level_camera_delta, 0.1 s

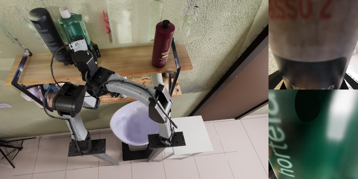R -256 476 516, -35 2 93, 93 -1 35, 97. L -92 758 489, 91 4 42, 42 -3 -91, 71. Camera 884, -2 86 51, 100 2 0

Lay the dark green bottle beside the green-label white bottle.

R500500500500500500501 L500500500500500500460
